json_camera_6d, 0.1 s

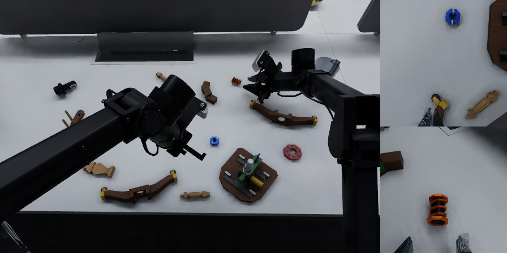R 198 -144 896, -73 -8 68, 51 -73 46, 38. L -26 40 644, 23 25 94, 78 53 -33, 0. Camera 707, -3 -54 -84
{"right": {"position": [0.198, -0.144, 0.896], "rotation": [-0.457, -0.683, -0.570, 0.512, -0.726, 0.459], "gripper": 0.038}, "left": {"position": [-0.026, 0.040, 0.644], "rotation": [0.578, -0.813, 0.073, 0.783, 0.528, -0.328], "gripper": 0.000}}

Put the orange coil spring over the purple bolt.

{"right": {"position": [0.197, -0.148, 0.893], "rotation": [-0.453, -0.675, -0.582, 0.504, -0.733, 0.457], "gripper": 0.039}, "left": {"position": [-0.018, 0.028, 0.635], "rotation": [0.560, -0.829, 0.017, 0.777, 0.518, -0.357], "gripper": 0.000}}
